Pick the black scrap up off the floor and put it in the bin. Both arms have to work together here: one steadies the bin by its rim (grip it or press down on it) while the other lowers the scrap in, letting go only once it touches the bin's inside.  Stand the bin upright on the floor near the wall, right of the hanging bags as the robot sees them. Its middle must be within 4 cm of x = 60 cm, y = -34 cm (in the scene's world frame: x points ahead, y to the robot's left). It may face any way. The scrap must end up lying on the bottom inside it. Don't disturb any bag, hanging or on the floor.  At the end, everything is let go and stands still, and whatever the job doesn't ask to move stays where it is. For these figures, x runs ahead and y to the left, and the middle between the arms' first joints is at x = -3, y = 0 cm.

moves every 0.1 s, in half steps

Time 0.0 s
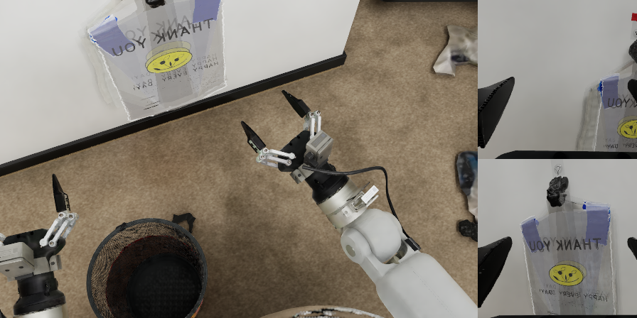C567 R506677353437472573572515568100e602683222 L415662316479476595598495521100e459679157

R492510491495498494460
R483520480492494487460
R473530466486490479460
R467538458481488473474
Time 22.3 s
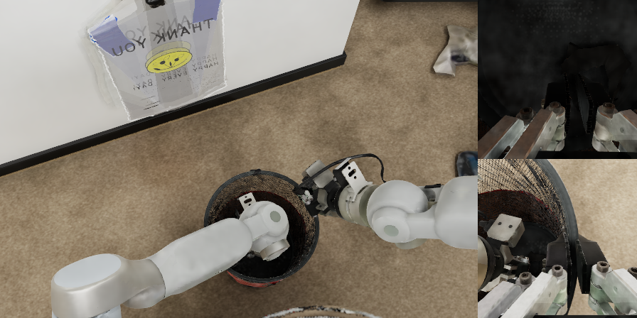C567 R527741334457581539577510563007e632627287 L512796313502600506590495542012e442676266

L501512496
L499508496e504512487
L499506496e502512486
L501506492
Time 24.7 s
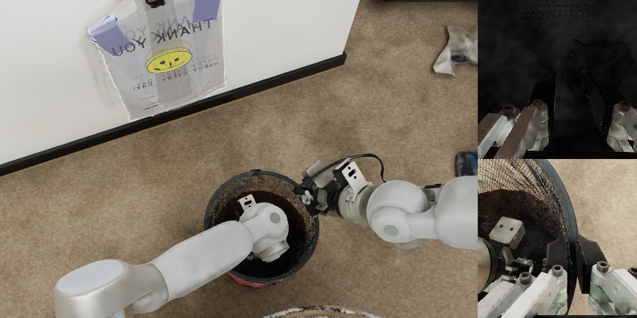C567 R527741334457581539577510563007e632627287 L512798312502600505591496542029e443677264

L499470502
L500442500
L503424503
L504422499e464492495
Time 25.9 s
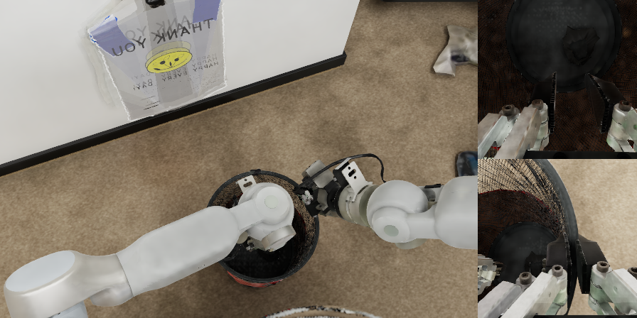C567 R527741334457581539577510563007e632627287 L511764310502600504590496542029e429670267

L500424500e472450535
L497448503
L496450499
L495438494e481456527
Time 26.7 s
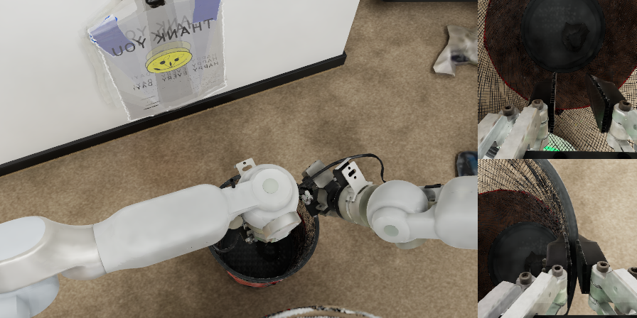C567 R527741334457581539577510563007e632627287 L510740309502600504591496542029e423655276

L497422501e480434531
L494448506
L484454499505500497500
L474442496506498495500
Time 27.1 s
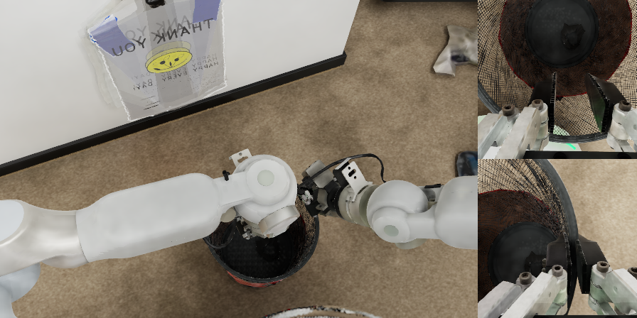C567 R527741334457581539577510563007e632627287 L508729309503600506590494543029e418647279

L471428499506500495500e454442500
L485452500e472446508
R500488500 L468460502507500498500
R500478500 L456460494506500494500
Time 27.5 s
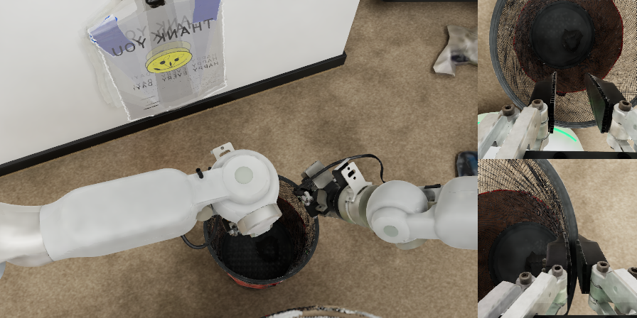C567 R527741333457582539577510563007e632627287 L504720309506599509590491542029e412639279

R501472504 L453454496507500492500
R504474514 L468462496506500494500
R504464514 L458458495509500492500e441462460
R505452512 L440450496511502491500e423458438
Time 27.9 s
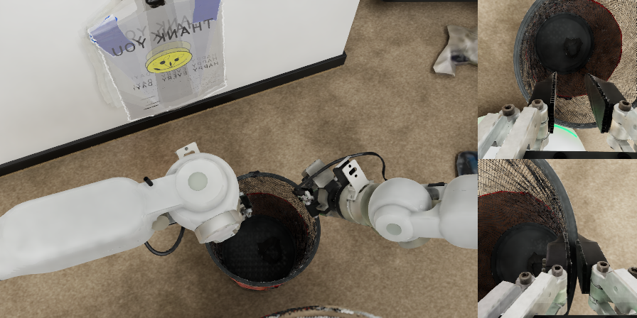C567 R527736332457582538576511564007e633624286 L493710308512598514589483542029e399633270

R504462514 L454466498508502496500
R503478516 L489488496
R505492510 L503498497
R505492510
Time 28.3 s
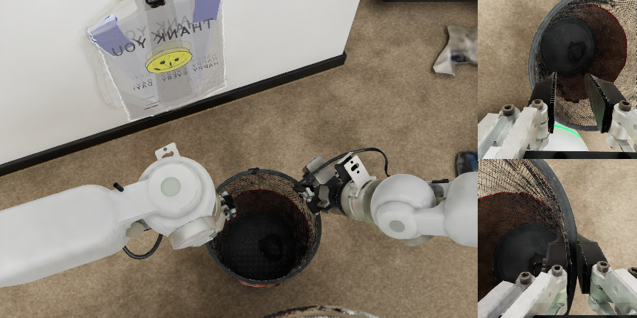C567 R527733333457582538576511564007e634623285 L490707308513598516589481541029e393631266

R505492510
R505494510
R504494508
R503496505
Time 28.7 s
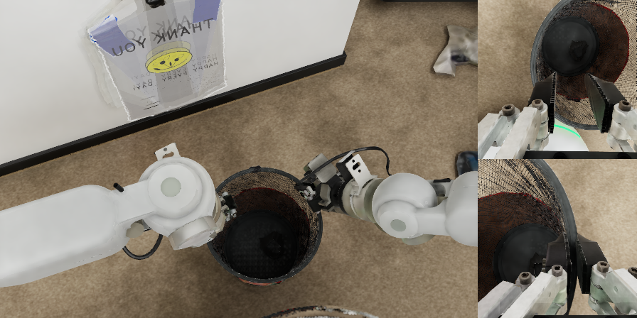C567 R527733333457582539577510563007e634622285 L490707308513598516589481541029e393631266

R501498504
hold
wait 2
R511500518
R523500534500502500493
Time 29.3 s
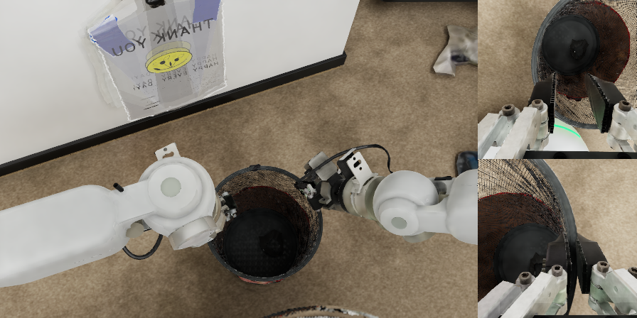C567 R527733334456581539576511564007e634622285 L490707308513598516589481541029e393631266

R541498555501506498493
R549498564501506498493
R541498557
R540500559500506500493
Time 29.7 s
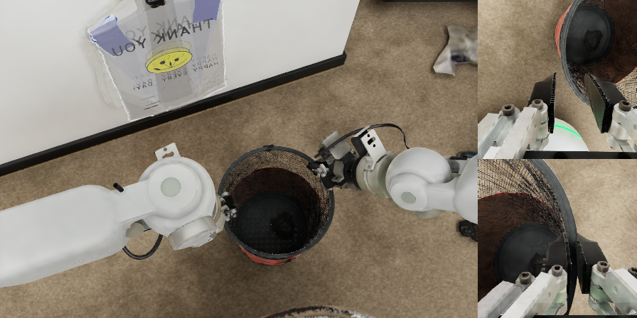C567 R534732345458581540578510562007e636620283 L490707308513598516589481541029e393631266

R542500559500506500493
R545500563501506498493
R547498565501506498493
R544498566500506500493
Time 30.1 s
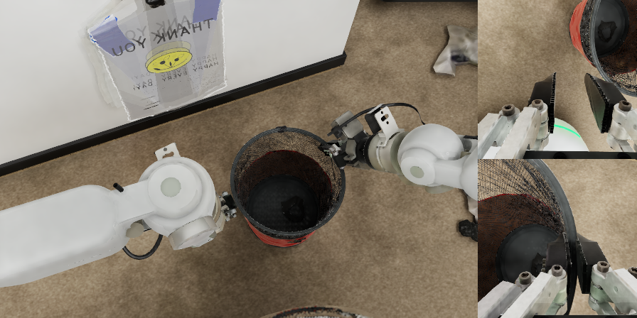C567 R542732355459582541580511559007e636619283 L490707308513598516589481541029e393631266

R543498564500506500493
R540500565501506498493
R538500566500506500493
R530500564
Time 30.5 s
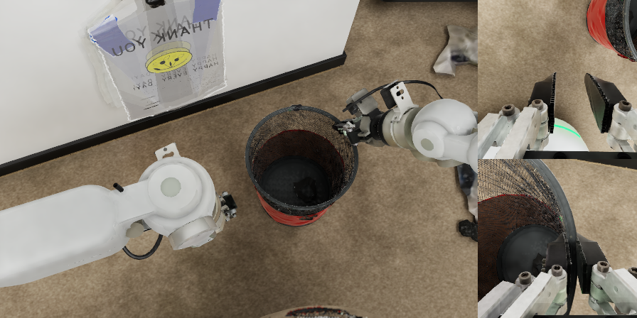C567 R551732369461582543583511555007e635619285 L490707308513598516589481541029e393631266

R530500564500504500493
R529502568500506500493
R528500565
R525500567500504500493
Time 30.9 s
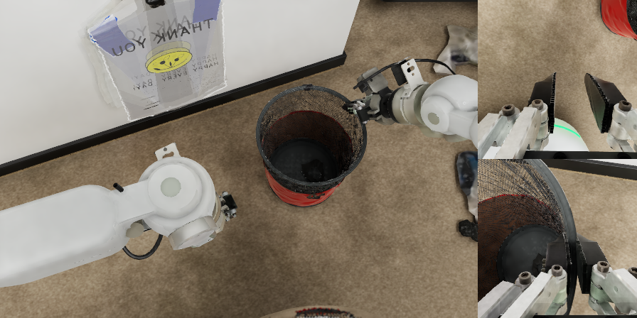C567 R558732382462582544584511553007e633621288 L490707308513598516589481541030e393631266

R524502570500506500493e483524522
R520500569e481526521
R514504567500504500493
R512510569500506500493
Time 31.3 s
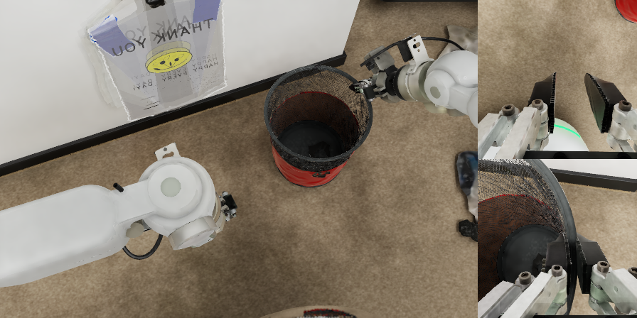C567 R563732395464582545586510550007e629625292 L490707308513598516589481541030e393631266

R507506569
R502504572500504500493
R504506575500506500493
R498504560
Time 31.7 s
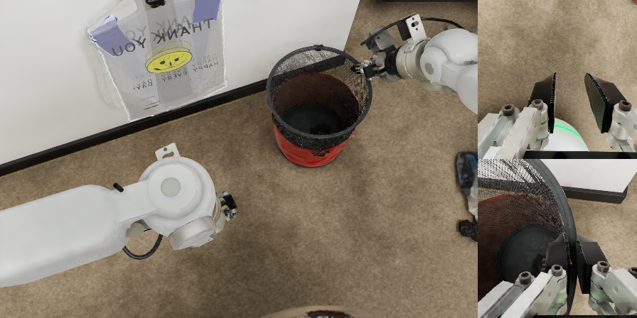C567 R564734408466581547588510547007e622629299 L490707308513598516589481541030e393631266

R498512547
R499522542498502499493
R498532527
R493534508
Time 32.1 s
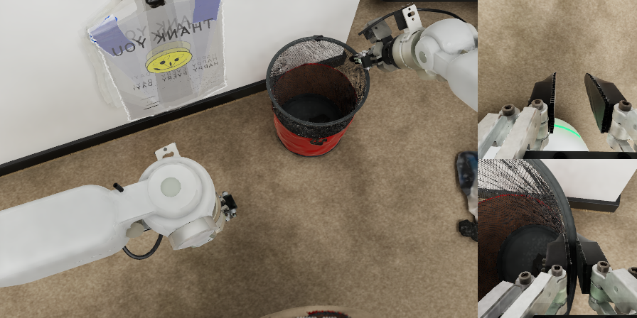C567 R565737416466581548588510546007e617632304 L490707308513598516589481541030e393631266

R495532496
R498530493
R497522495498500499538
R496518492498500499538
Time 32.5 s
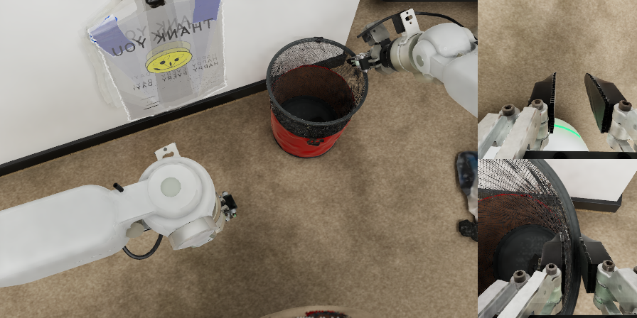C567 R565739416466581548588510546023e615634304 L490707308513598516589481541030e393631266

R494514492498500499531e496494507
R497514491498500499512e496494505
R499510491
R498508493
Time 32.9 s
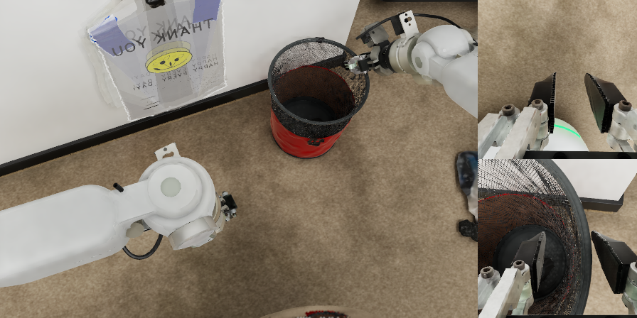C567 R564740416466581548588510546044e615633305 L490707308513598516589481541030e393631266

R500508494
R499506496
R506488487
R513466479
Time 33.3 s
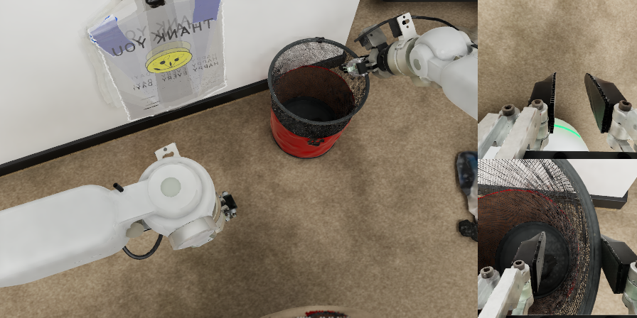C567 R564740413466582547588510546044e617632303 L490707308513598516589481541030e393631266

R533440468
R546422462
R546422447
R545426439
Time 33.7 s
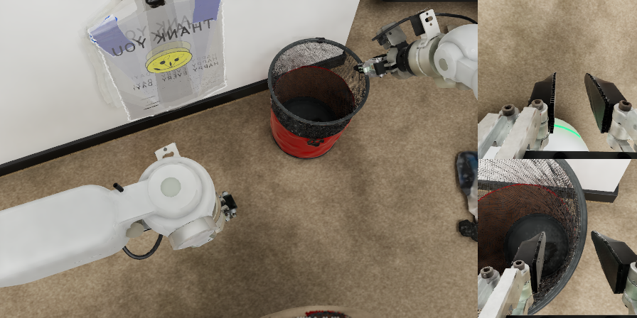C567 R569729406466581547588510546044e626624296 L490707308513598516589481541030e393631266

R544436428
R544440428
R539450437
R534456446
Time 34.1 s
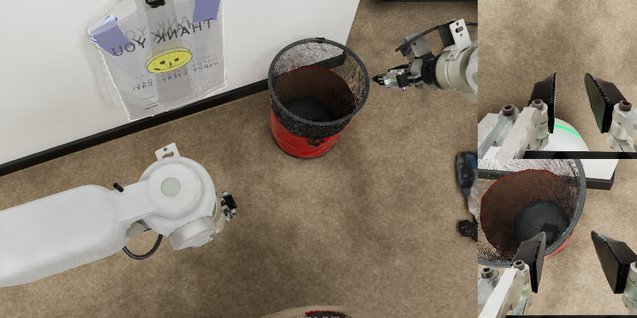C567 R576717391466581547588510546044e636615283 L490707308513598516589481541030e393631266

R522472471
R513486492
R506494500
R508496501
R508496501
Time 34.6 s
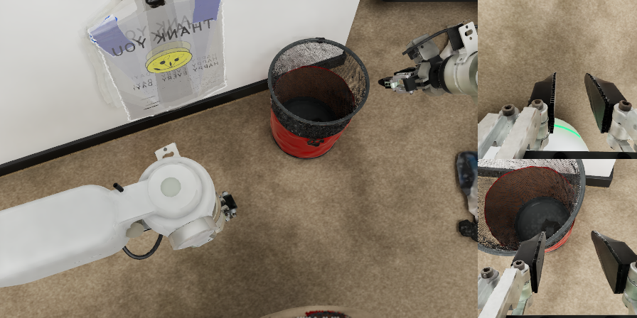C567 R578715388466581547588510546044e638613279 L490707308513598516589481541030e393631266

R506498502
hold
hold
hold
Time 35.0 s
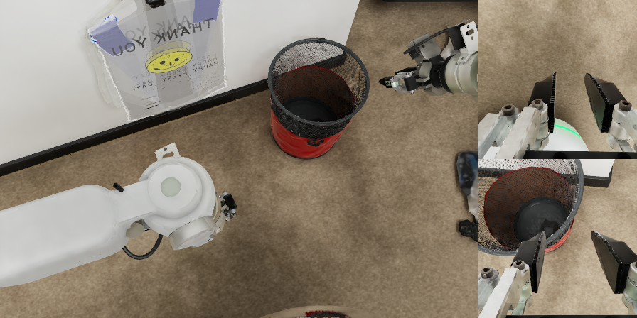C567 R578715388466581547588510546044e639613279 L490707308513598516589481541030e393631266

hold
hold
hold
hold
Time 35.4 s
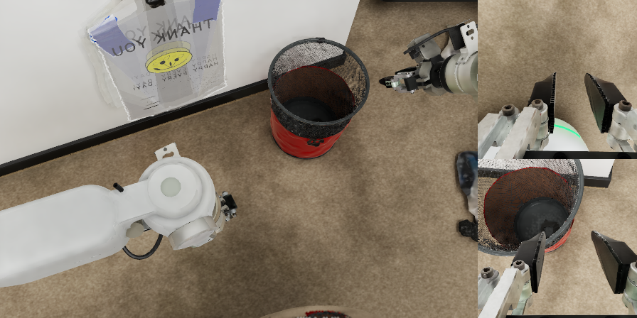C567 R578715388466581547588510546044e639613279 L490707308513598516589481541030e393631266

hold
hold
hold
hold
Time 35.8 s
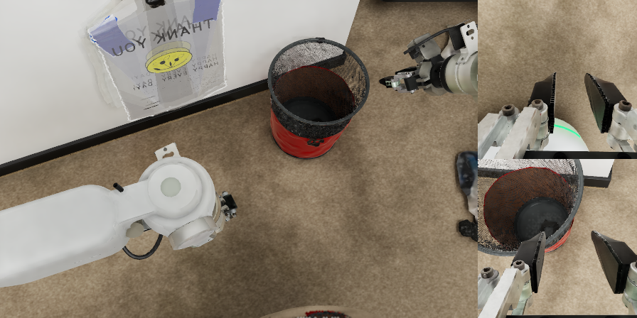C567 R578715388466581547588510546044e639613279 L490707308513598516589481541030e393631266

done
